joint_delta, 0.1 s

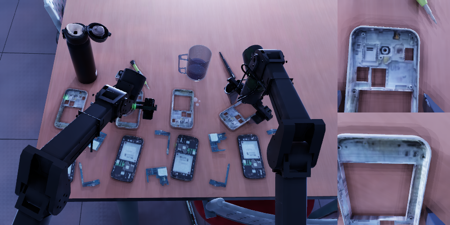R joints -3 147 135 -77 0 57, 494 -329 13, -1 0 -100, -87 -49 1, 80. L joints -32 146 129 -43 -11 -18, 529 20 15, 48 -8 -87, -17 -98 0, 81. Camera 1 4 868, 51 -10 -86, -10 -99 6

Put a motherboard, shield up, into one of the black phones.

R500500505497501500501 L500500500500499500501
